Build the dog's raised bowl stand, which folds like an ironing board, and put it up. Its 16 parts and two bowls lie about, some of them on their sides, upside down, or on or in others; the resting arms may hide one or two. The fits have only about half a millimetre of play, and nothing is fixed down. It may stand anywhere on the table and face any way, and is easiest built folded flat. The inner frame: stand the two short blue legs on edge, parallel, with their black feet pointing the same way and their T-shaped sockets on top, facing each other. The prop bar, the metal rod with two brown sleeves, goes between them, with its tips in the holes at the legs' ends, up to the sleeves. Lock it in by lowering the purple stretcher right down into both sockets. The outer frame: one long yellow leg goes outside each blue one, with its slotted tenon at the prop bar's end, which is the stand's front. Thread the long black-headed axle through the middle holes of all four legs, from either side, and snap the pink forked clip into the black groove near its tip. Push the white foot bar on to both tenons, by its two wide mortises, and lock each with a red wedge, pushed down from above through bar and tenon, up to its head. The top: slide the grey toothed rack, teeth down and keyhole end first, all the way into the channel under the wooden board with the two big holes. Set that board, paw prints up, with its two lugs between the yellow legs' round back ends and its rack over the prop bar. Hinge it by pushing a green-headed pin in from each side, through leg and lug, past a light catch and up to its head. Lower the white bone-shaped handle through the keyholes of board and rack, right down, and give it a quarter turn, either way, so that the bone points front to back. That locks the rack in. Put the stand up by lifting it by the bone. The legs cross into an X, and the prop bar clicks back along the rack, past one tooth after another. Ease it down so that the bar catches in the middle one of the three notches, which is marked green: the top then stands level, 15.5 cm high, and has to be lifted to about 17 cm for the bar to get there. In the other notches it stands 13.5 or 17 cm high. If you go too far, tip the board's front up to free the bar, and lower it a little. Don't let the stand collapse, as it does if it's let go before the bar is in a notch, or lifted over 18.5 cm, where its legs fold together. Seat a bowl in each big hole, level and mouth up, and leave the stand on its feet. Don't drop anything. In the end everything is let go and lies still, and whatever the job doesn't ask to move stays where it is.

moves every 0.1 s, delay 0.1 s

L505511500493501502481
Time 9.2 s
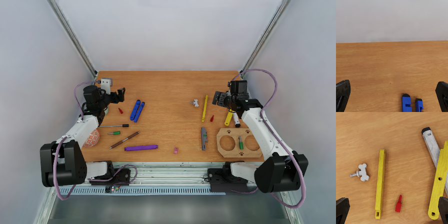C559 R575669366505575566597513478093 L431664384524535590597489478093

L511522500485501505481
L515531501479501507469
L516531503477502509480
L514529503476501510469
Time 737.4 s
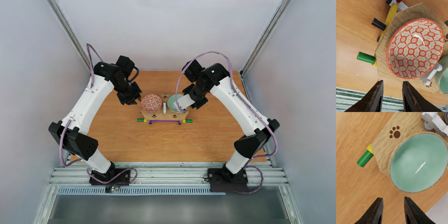C559 R526653347484596521439473575024 L464656353526595515583470546022

L496494500
L498496500
hold
hold
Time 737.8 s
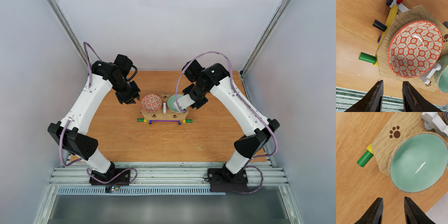C559 R526653347484596521439473575024 L463654353526595516583469546022

hold
hold
hold
hold
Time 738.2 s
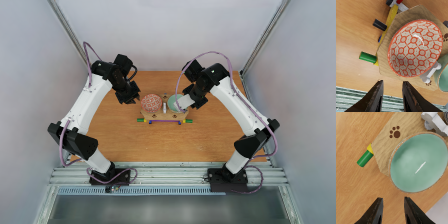C559 R526653347484596521439473575024 L463654353526595516584469546022

hold
hold
hold
hold
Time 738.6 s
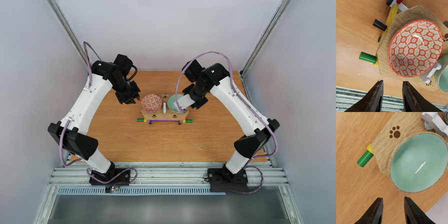C559 R526653347484596521439473575024 L463654353526595516584469546022

hold
hold
hold
hold
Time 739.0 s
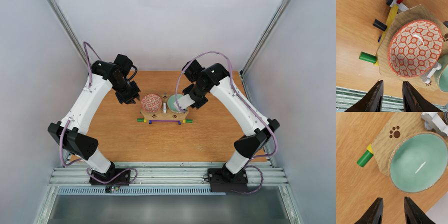C559 R526653347484596522439473575024 L463654353526595516584469546022

done
